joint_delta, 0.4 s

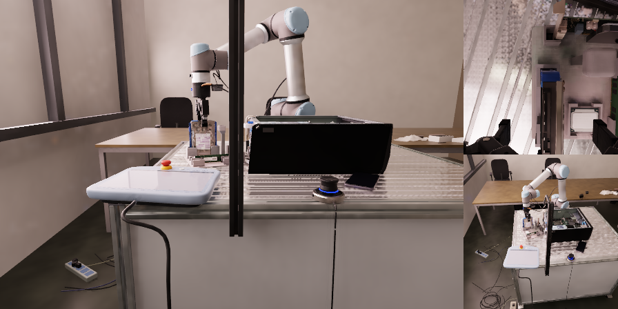R joints 29 -79 106 -117 -88 12, 379 -398 140, 0 1 -100, 96 30 0, 88. Camera 1559 -277 255, -98 0 -20, 0 100 0

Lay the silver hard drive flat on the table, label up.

R501500500499500500460
